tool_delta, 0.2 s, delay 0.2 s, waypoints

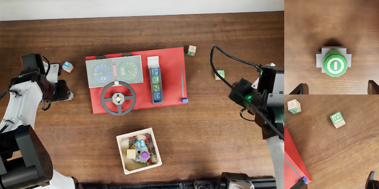R 309 664 268, 5 80 60, 88 25 -40, 50. L -295 818 316, 4 96 27, 99 -8 12, 51. Camera 895, 1 93 36, 100 -1 0

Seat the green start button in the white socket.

R500500500500499499499 L507500508506487506501
